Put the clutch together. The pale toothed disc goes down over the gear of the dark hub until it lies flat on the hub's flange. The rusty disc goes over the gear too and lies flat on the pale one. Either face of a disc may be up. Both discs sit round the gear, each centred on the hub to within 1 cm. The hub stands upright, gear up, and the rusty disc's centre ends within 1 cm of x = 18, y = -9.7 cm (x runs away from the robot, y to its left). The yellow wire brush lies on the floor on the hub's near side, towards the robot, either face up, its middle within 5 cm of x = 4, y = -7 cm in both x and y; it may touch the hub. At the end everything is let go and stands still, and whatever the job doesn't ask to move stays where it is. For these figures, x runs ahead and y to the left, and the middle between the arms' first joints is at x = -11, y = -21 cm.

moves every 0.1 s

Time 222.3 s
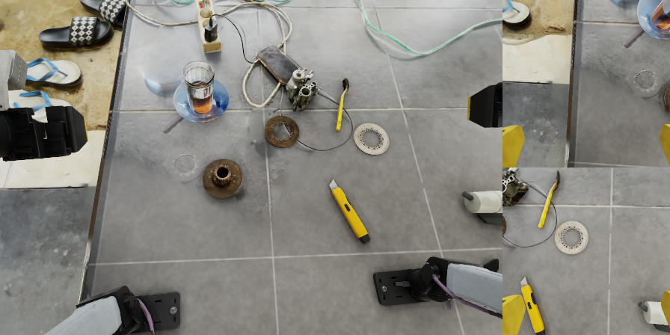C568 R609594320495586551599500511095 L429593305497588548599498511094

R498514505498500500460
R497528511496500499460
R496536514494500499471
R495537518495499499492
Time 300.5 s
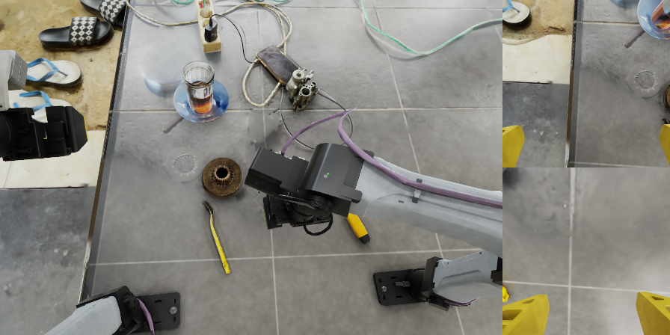C568 R529643284498600504599501515060 L429593305496588548599498511094

R518489504500504502500
R519490503499504502500
R518488503500503502500
R515489502500503502500
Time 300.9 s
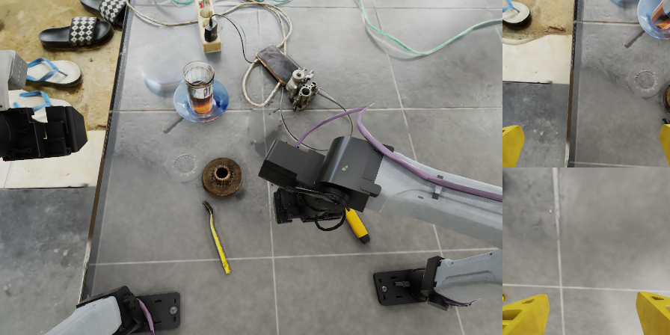C568 R534641286498600504599501511060 L429593305496588548599498511094

R513490500
R513492500
R513492501499502501500
R513492501
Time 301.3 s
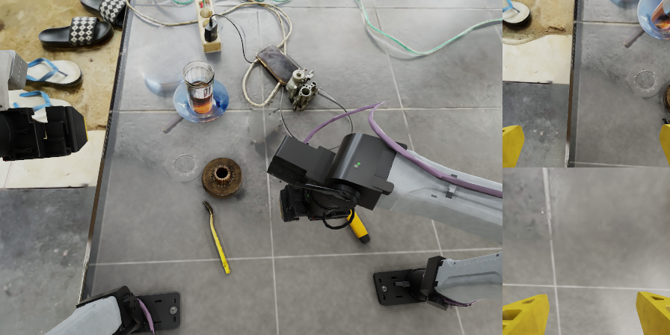C568 R536640286498600504599501510060 L429593305496588548599498511094

R511492500
R508493499
R506494498
R504495498
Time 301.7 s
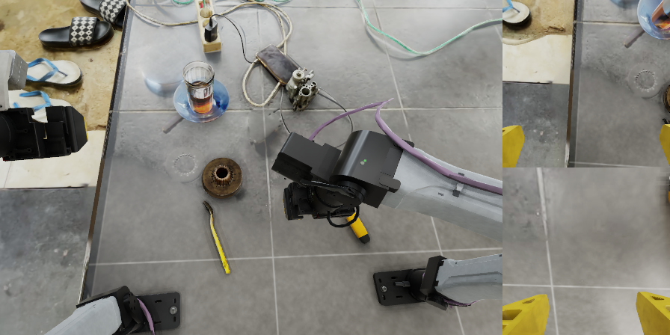C568 R538639287499600504600501510060 L429593305496588548599498511094

R504495498
R504495498
R504495498
R504494498
R503494498
R503494498
R503494498
R503494499
R503494499
R503495499
R502496498
R502497498
R502497498
R502497498
R502497498
R502497498
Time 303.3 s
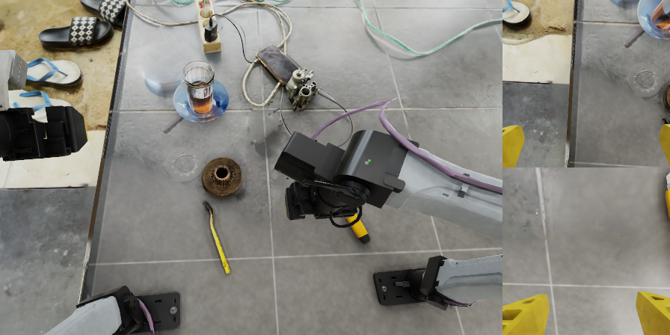C568 R539639287498600504600502510060 L429593305496588548599498511094

R501497498
R501498499
hold
hold
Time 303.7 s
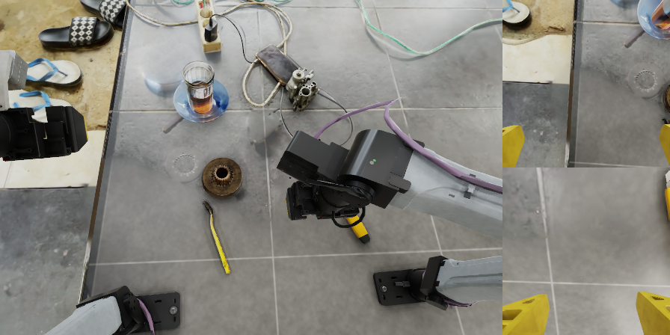C568 R539638286497600504600502509060 L429593305496588548599498511094

hold
hold
hold
hold
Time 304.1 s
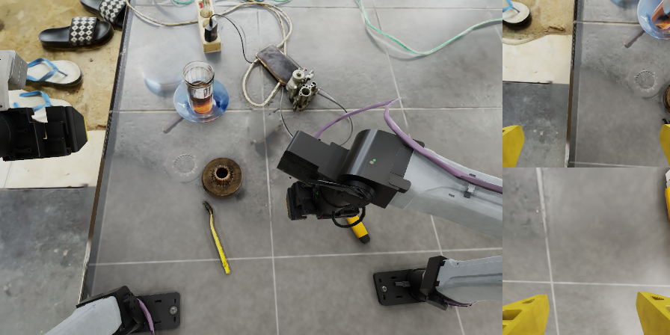C568 R539638286497600504600502509060 L429593305496588548599498511094

hold
hold
hold
hold
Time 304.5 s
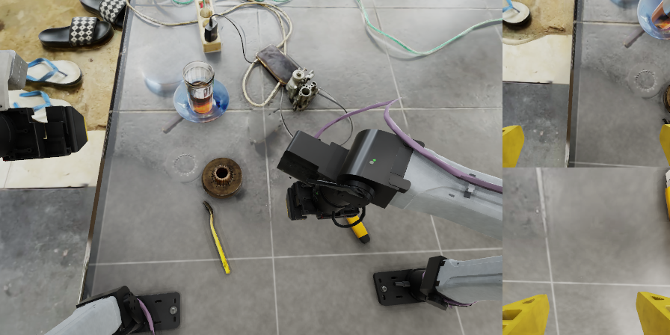C568 R539638286497600504600503509060 L429593305496588548599498511094

hold
hold
hold
hold
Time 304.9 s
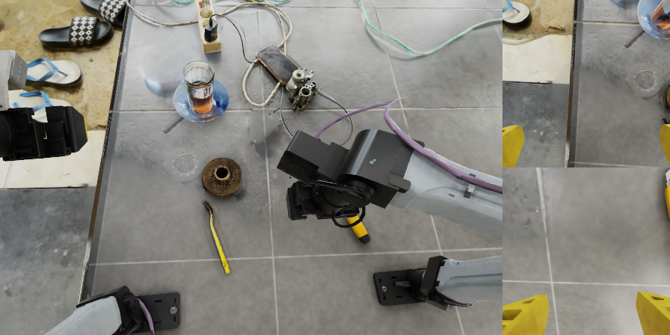C568 R539638286497600504600503509060 L429593305496588548599498511094

done
